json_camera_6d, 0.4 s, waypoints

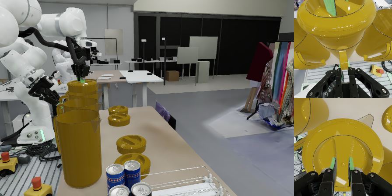R -335 -82 1028, 1 96 27, 77 17 -62, 21. L -437 42 1035, 63 71 32, 19 26 -95, 20. Camera 503, 0 -96 -26
{"right": {"position": [-0.335, -0.082, 1.028], "rotation": [0.644, -0.208, 0.737, 0.765, 0.169, -0.621], "gripper": 0.021}, "left": {"position": [-0.437, 0.042, 1.035], "rotation": [0.756, -0.654, -0.028, 0.190, 0.260, -0.947], "gripper": 0.020}}

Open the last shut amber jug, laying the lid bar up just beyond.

{"right": {"position": [-0.302, -0.089, 1.037], "rotation": [0.681, -0.196, 0.706, 0.732, 0.175, -0.658], "gripper": 0.000}, "left": {"position": [-0.437, 0.042, 1.036], "rotation": [0.756, -0.654, -0.032, 0.186, 0.261, -0.947], "gripper": 0.052}}
